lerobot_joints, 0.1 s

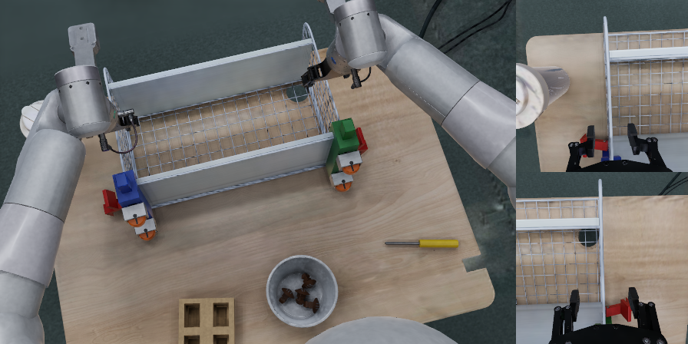R joints 67 25 -69 -59 126 56 -62, 585 -178 181, 25 1 -97, 1 -100 -1, 60. L joints -67 28 69 -60 -124 57 60, 581 215 185, 26 1 -97, 0 -100 -1, 41. Camera 110 77 1217, 30 -8 -95, -25 -97 0
{"right_j1.pos": 66.7, "right_j2.pos": 25.0, "right_j3.pos": -69.3, "right_j4.pos": -58.5, "right_j5.pos": 126.3, "right_j6.pos": 55.6, "right_j7.pos": -61.6, "right_grip.pos": 85, "left_j1.pos": -66.8, "left_j2.pos": 28.4, "left_j3.pos": 69.5, "left_j4.pos": -60.0, "left_j5.pos": -124.3, "left_j6.pos": 57.2, "left_j7.pos": 59.6, "left_grip.pos": 58}

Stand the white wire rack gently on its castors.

{"right_j1.pos": 66.7, "right_j2.pos": 25.0, "right_j3.pos": -69.2, "right_j4.pos": -58.5, "right_j5.pos": 126.3, "right_j6.pos": 55.6, "right_j7.pos": -61.7, "right_grip.pos": 82, "left_j1.pos": -66.8, "left_j2.pos": 28.4, "left_j3.pos": 69.5, "left_j4.pos": -60.0, "left_j5.pos": -124.3, "left_j6.pos": 57.2, "left_j7.pos": 59.6, "left_grip.pos": 57}
